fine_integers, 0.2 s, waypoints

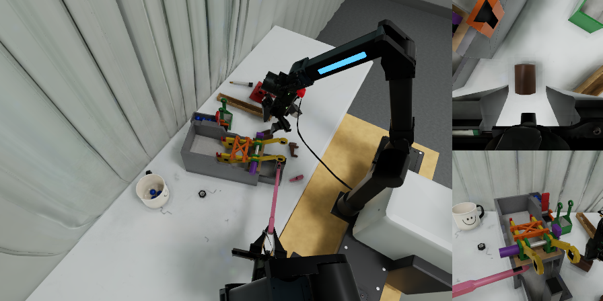R 402 -147 74, 17 21 -96, 80 -59 1, 55. L 204 212 167, 35 -91 -23, -92 -37 8, 14. Camera 192 420 874, 30 -42 -86, -83 -56 -1
40161,-14668,7421,-26855,-13576,-3708,5542,20431,21167,16727,17026,-10771,12710,1389

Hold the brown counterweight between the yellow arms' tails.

39796,-14791,7110,-26894,-13425,-3370,5534,20441,21179,16710,17026,-10780,12712,0
